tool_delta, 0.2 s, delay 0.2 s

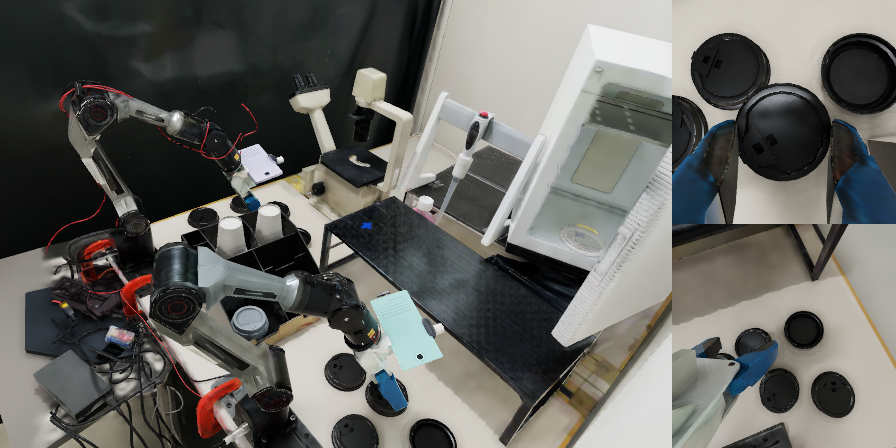R 208 789 547, 54 83 16, 29 0 -96, 95. L -119 798 1063, 43 87 25, 50 0 -86, 77. Camera 847, 7 60 80, 99 -12 0

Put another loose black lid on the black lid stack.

R500500500500500500501 L576514407497535503494
